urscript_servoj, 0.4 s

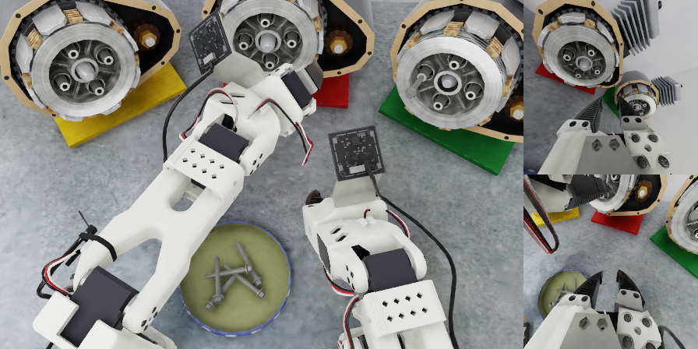R joints -17 -62 63 47 -88, 179 -78 96, 68 16 -72, 23 -97 0, 22. L joints 24 -1 13 17 -32, 277 -47 160, 78 -44 -44, 3 -68 74, 21. Camera -23 -2 567, 42 -1 -91, 2 -100 1
servoj([-0.3049, -1.0774, 1.1041, 0.8155, -1.5376]) # right
rq_move(206) # right
servoj([0.4168, -0.0210, 0.2196, 0.2997, -0.5563]) # left
rq_move(208) # left

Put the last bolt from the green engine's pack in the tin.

servoj([0.2674, -1.1308, 1.0242, 0.8946, -1.5392]) # right
servoj([0.6533, 0.2845, -0.1251, 0.3278, -0.5615]) # left
rq_move(207) # left
